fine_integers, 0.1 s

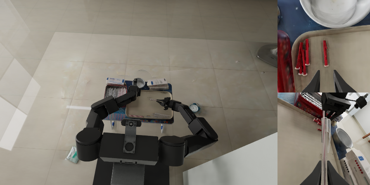R 465 -170 89, 39 87 -29, 78 -15 61, 8. L 535 23 59, 35 -2 -94, -5 -100 0, 20. Camera -180 -43 1248, 52 2 -85, 7 -100 1
46494,-16962,8881,-14061,-18514,-16846,820,53523,2313,5866,30809,-705,5557,1959

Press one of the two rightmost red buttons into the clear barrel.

46494,-16962,8881,-14061,-18514,-16846,230,53879,2589,4832,30905,-290,5456,2036
